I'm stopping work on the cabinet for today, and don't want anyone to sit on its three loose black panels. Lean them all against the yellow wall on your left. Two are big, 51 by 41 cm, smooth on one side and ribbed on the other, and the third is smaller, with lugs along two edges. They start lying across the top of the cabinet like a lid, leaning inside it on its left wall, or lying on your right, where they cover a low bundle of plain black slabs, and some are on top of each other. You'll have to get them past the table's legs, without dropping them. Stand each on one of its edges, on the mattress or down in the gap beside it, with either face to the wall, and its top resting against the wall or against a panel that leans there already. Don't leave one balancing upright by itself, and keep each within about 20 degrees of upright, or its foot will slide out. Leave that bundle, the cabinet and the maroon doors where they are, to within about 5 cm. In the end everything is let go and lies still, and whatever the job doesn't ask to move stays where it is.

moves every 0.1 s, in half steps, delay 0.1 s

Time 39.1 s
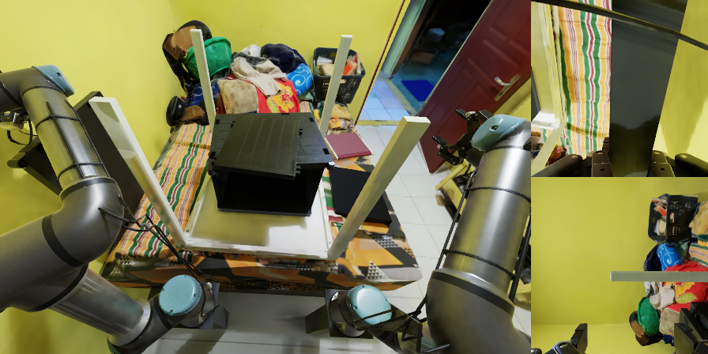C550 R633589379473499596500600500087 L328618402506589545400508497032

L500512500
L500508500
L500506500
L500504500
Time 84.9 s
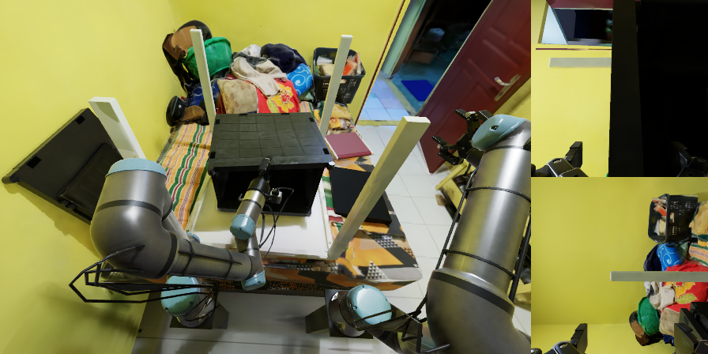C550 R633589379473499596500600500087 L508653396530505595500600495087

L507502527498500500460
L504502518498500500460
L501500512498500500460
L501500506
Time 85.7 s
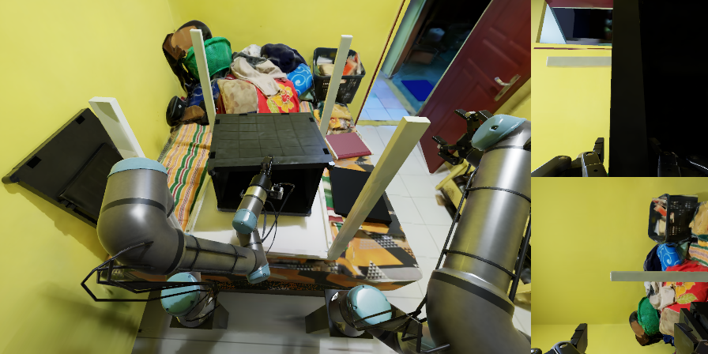C550 R633589379473499596500600500087 L509653400530505595500600494043

L498500500500500500461
L498500500500500500468
L498500500500500500468
L498500500500500500468
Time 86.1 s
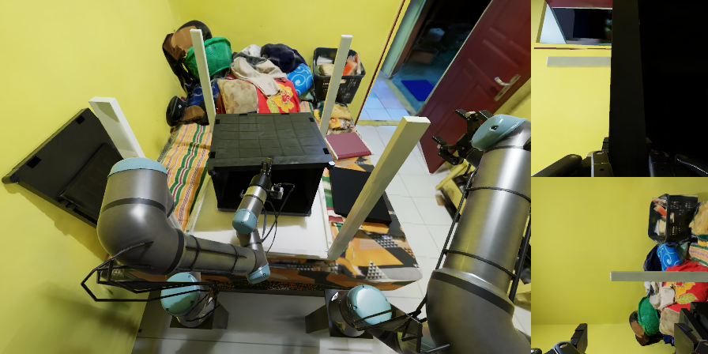C550 R633589379473499596500600500087 L509653400530505595500600494032

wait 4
L500488498
L500478496
L501466494
L501458492
L503458492
L503456490
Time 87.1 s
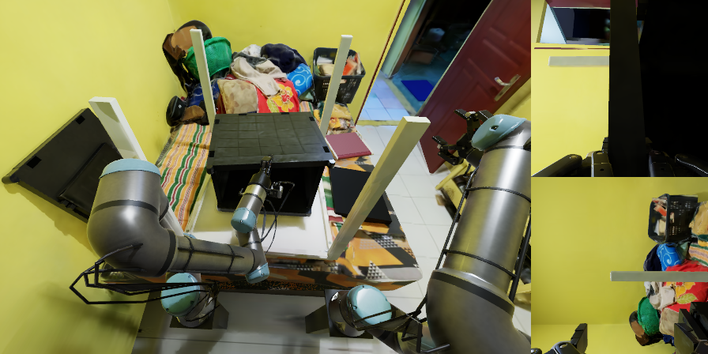C550 R633589379473499596500600500087 L509650399530506595500600494032

L503454490
L503452488
L503452486
L503462488
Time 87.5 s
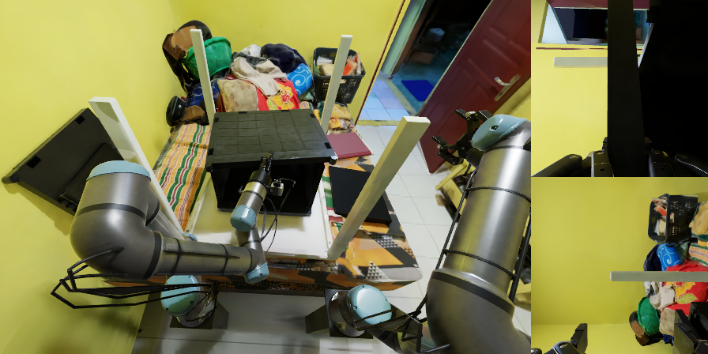C550 R633589379473499596500600500087 L509645398530506595500600494032

L503474492
L502484496
L502490498
L502494498
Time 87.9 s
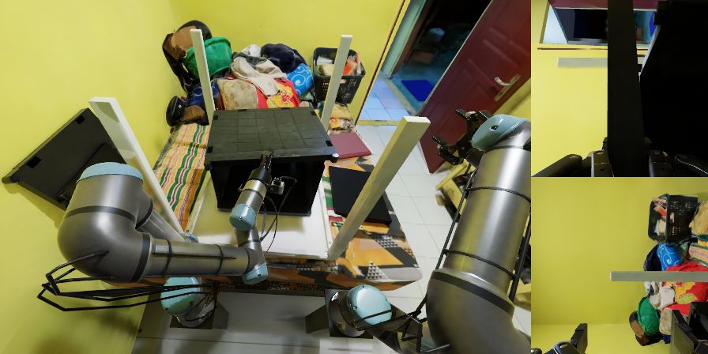C550 R633589379473499596500600500087 L509642397530506595500600494032

L502496498
L504498500
L504498500
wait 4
L502494502
L501482508
L500460518500502498490
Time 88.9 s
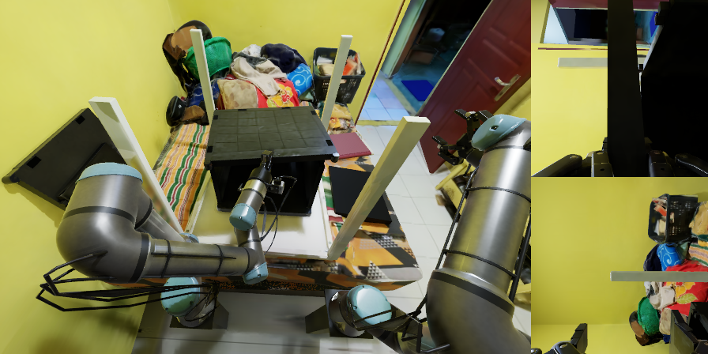C550 R633589379473499596500600500087 L509641397530505595500600494032

L493434533498502496490
L485402546495502494490
L474372557495502490490
L456342563493502489490
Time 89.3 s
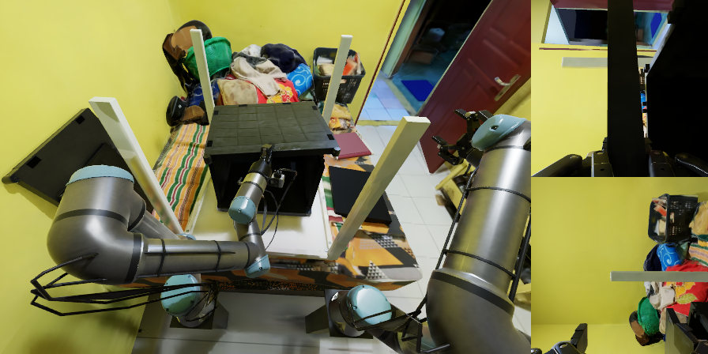C550 R633589379473499596500600500087 L509634400531506595501600493032

L434316563493504487490
L408290558491504487490
L378270545490504485490
L396318529493502489490
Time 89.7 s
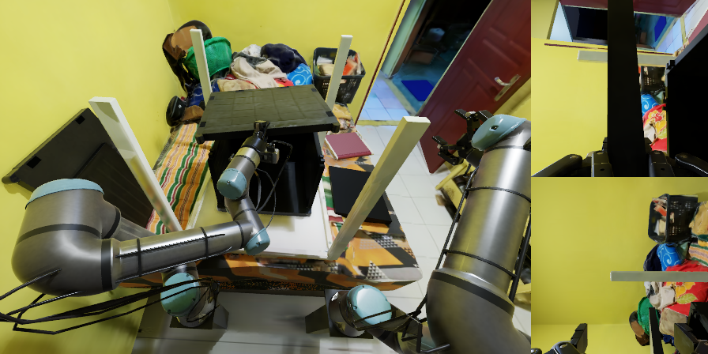C550 R633589379473499596500600500087 L503613408532507594506599490032

L374310511493502487490
L354302489493504487490
L327284464492504485490
L357326461493502487490
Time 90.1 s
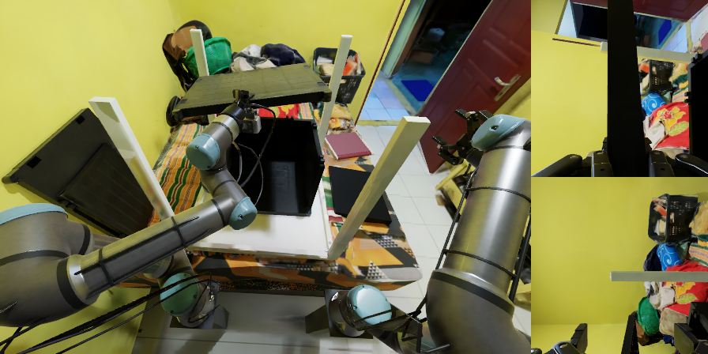C550 R633589379473499596500600500087 L488590411534509594511598487032

L342324436493502487490
L336326409493502487490
L369364421495502488490
L358360396495502488490
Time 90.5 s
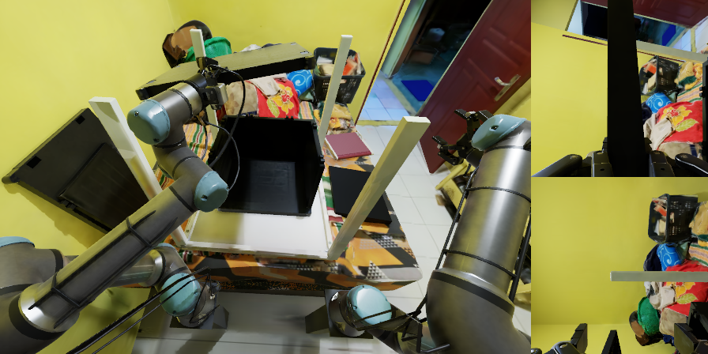C550 R633589379473499596500600500087 L469568405535510593517597483032

L356366374495504488490
L352366355495504486490
L358374340495502486490
L377392342495502488490
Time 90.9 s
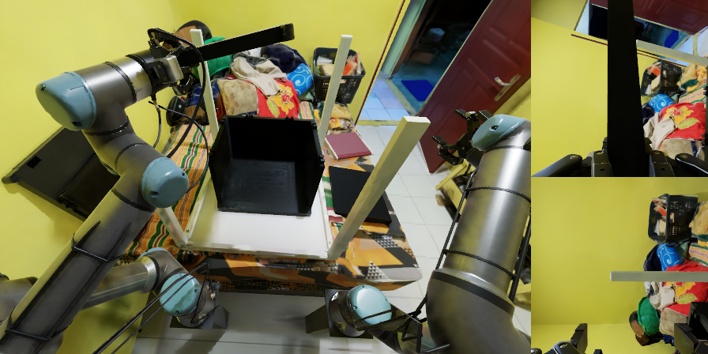C550 R633589379473499596500600500087 L452551391537511592521596481032

L401416360495502490490
L428440393497502492490
L454462428
L473478457
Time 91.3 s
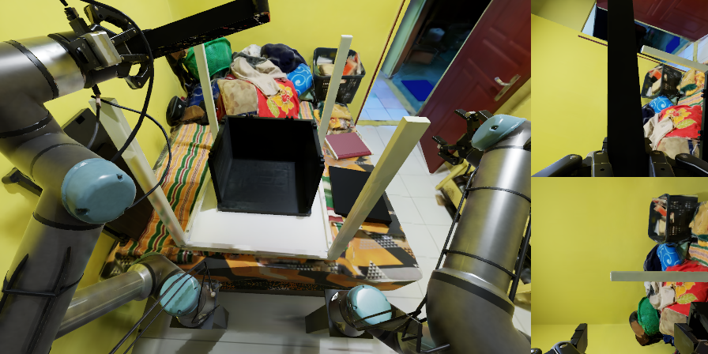C550 R633589379473499596500600500087 L439540375538511592525594478032

L485488475
L493494487
L495496492
L497498494
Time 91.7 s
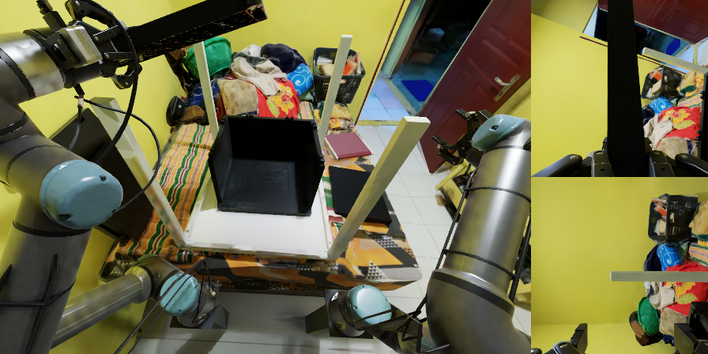C550 R633589379473499596500600500087 L437538371539511592526594478032

L498498496
L498498496
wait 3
L496500500498498500490
L486504505492494501490
L471512515482488502490
L452522525472482501490
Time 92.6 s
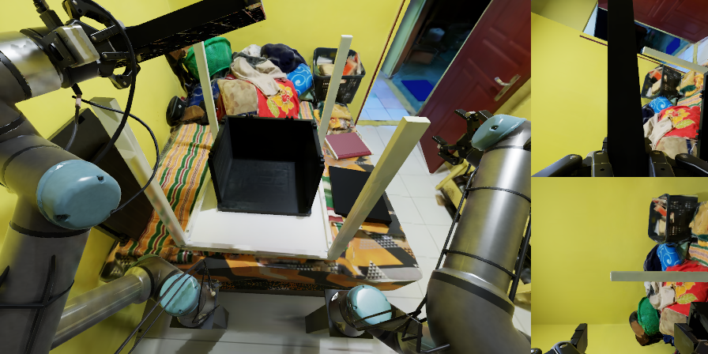C550 R633589379473499596500600500087 L436538371538512592526594477032

L429534536460474498490
L405544536447466494490
L379556535438458486490
L354566523429450477490
